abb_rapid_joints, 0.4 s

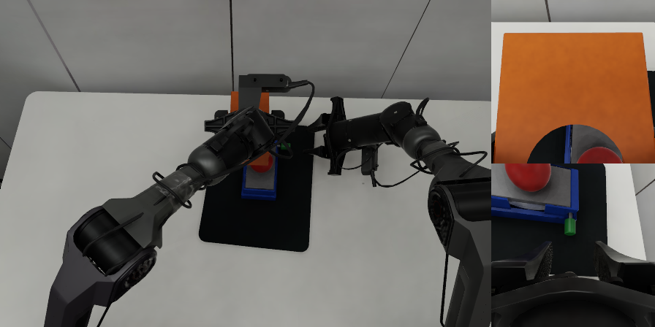R joints 5 127 -84 57 45 54, 466 -127 84, 25 62 -74, 96 -6 27, 43. L joints -44 124 -106 29 53 -55, 451 8 185, 57 0 -82, 0 -100 0, 77. Camera -11 13 952, 44 0 -90, 1 -100 0
T_ROB_R: MoveAbsJ [5.0,127.4,-83.6,57.3,45.1,53.6], vmax, fine, tool0;
T_ROB_R: g_MoveTo 43.5;
T_ROB_L: MoveAbsJ [-43.5,124.4,-106.4,28.7,53.0,-55.2], vmax, fine, tool0;
T_ROB_L: g_MoveTo 77.0;

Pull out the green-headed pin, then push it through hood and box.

T_ROB_R: MoveAbsJ [9.1,134.6,-88.1,60.7,41.2,52.8], vmax, fine, tool0;
T_ROB_R: g_MoveTo 44.2;
T_ROB_L: g_MoveTo 62.3;
